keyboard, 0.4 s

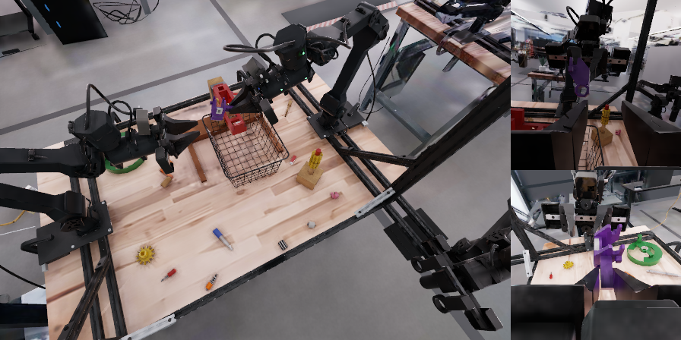R -52 439 427, -87 39 -30, -29 8 95, 11. L -142 446 366, 95 -8 31, 29 -14 -95, 31. Camera 774, 1 87 50, 100 -1 0

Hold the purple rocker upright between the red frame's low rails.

R> d10 f2 w21 i2 q1 l2 x11
